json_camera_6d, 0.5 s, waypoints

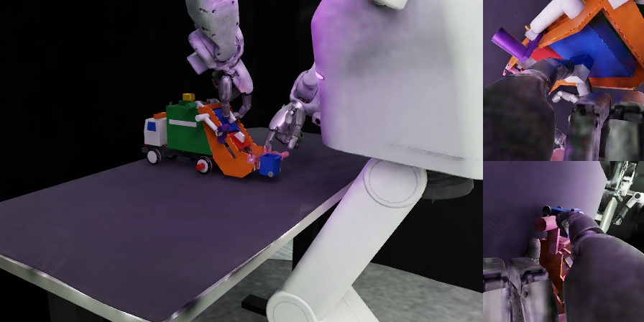R 112 -28 1160, -1 76 -65, 68 -48 -56, 31, tips -40 -74 200, -36 -113 198, -18 -75 99, 1 -78 91, 19 -87 80. L -27 -110 1131, -30 86 42, 53 -22 82, 10, tips -39 86 193, -38 104 193, -17 75 101, 3 76 93, 21 82 84. Camera 338, 0 -97 -26
{"right": {"position": [0.112, -0.028, 1.160], "rotation": [0.734, 0.449, 0.509, 0.679, -0.475, -0.560], "gripper": 0.031, "thumb": [-0.040, -0.074, 0.200], "index": [-0.036, -0.113, 0.198], "middle": [-0.018, -0.075, 0.099], "ring": [0.001, -0.078, 0.091], "little": [0.019, -0.087, 0.080]}, "left": {"position": [-0.027, -0.110, 1.131], "rotation": [-0.798, -0.461, 0.388, 0.526, -0.216, 0.823], "gripper": 0.010, "thumb": [-0.039, 0.086, 0.193], "index": [-0.038, 0.104, 0.193], "middle": [-0.017, 0.075, 0.101], "ring": [0.003, 0.076, 0.093], "little": [0.021, 0.082, 0.084]}}

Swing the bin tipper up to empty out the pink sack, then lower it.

{"right": {"position": [0.111, -0.017, 1.150], "rotation": [0.735, 0.448, 0.509, 0.678, -0.476, -0.560], "gripper": 0.034, "thumb": [-0.040, -0.075, 0.200], "index": [-0.036, -0.112, 0.198], "middle": [-0.018, -0.075, 0.099], "ring": [0.001, -0.078, 0.091], "little": [0.019, -0.087, 0.080]}, "left": {"position": [-0.027, -0.110, 1.131], "rotation": [-0.798, -0.462, 0.387, 0.525, -0.217, 0.823], "gripper": 0.000, "thumb": [-0.039, 0.086, 0.193], "index": [-0.038, 0.103, 0.193], "middle": [-0.017, 0.075, 0.101], "ring": [0.003, 0.076, 0.093], "little": [0.021, 0.082, 0.084]}}
